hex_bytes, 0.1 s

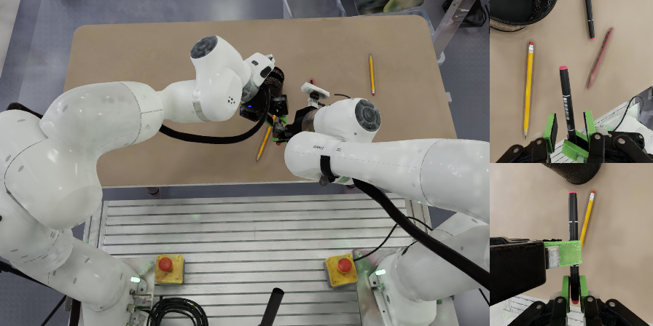R 77 1022 527, -47 84 29, 86 50 -6, 9. L 71 1008 576, 50 87 -3, 86 -50 -6, 32. Camera 1119, -2 91 41, 100 2 0

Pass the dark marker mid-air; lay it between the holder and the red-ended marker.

8688518187A47FE7D4FFF7AA79876480B87B7DD9AF
